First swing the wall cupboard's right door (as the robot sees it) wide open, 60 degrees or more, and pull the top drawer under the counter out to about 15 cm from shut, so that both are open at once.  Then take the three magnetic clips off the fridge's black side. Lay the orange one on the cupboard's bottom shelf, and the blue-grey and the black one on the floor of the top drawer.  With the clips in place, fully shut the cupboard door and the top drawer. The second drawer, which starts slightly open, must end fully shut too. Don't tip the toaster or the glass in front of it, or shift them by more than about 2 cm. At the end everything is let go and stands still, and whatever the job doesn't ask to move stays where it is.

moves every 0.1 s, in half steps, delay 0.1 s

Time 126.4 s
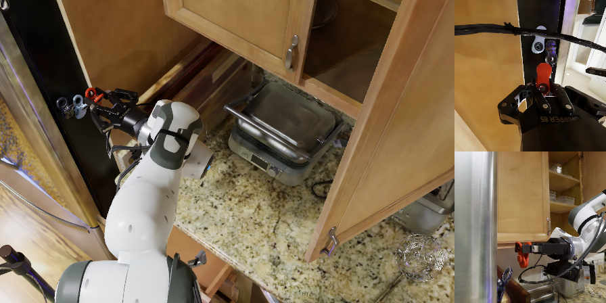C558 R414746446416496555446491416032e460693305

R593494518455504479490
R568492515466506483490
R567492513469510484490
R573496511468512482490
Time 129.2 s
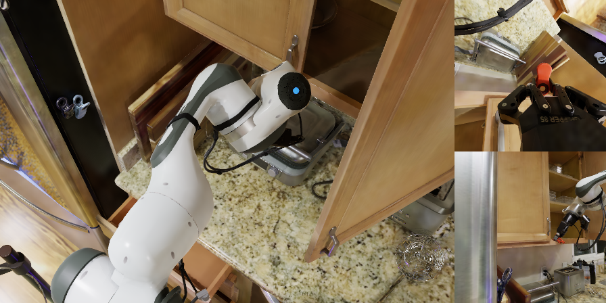C558 R506744438476581554404473498032e456693302

R578456492496530485490
R580454495496532485490
R582454496498532484490
R583454498498532484490
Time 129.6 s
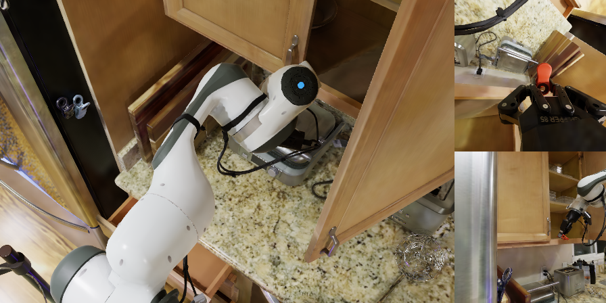C558 R518740434488584553403478513032e455693303

R557462508500522487490
R559462509501520489490
R566460512501522489490
R582456509500526487490
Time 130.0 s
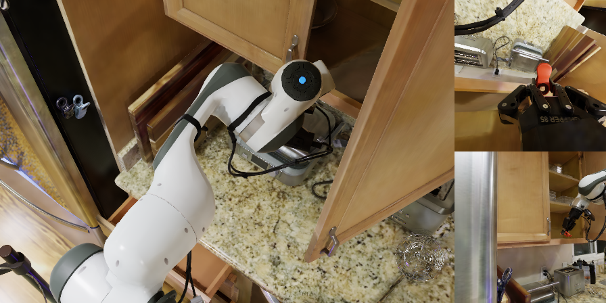C558 R529736430501586551405485527032e454693303

R564462516501520489490
R567462516501520489490
R571460518501522489490
R578456514500524487490
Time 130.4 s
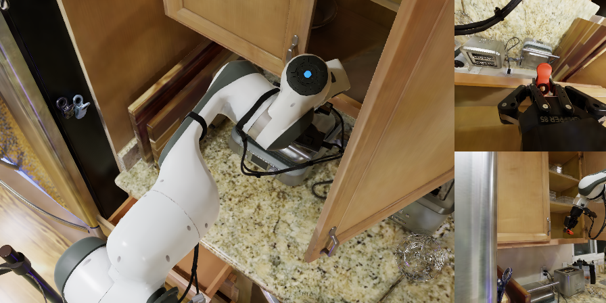C558 R541732427512587548409491540032e455693306

R563460519501520489490
R557462521503516490490
R549464523503514490490
R544466523503512490490
